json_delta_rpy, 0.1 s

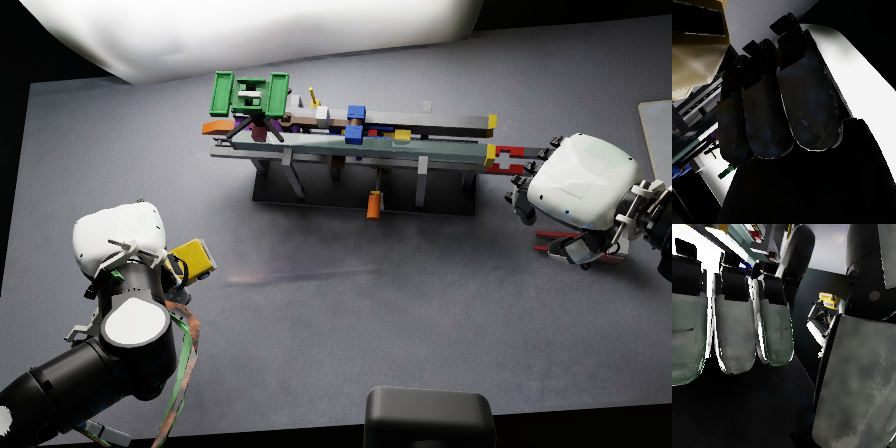R 343 -138 168, -45 54 -71, -73 -68 -5, 29, tips 48 101 69, 50 47 74, 23 76 8, 36 74 -7, 49 74 -22. L 266 322 171, 16 -28 -95, 83 56 -2, 45, tips 26 -114 65, 26 -44 68, 13 -81 2, 28 -79 -10, 44 -78 -23. Camera 142 22 852, 28 12 -95, 7 -99 -11

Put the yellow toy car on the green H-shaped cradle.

{"right": {"grip": 0.37}, "left": {"position": {"x": 6.4, "y": -3.3, "z": 8.5}, "rotation": {"roll": 0.2, "pitch": 0.1, "yaw": -1.4}, "grip": 0.00}}
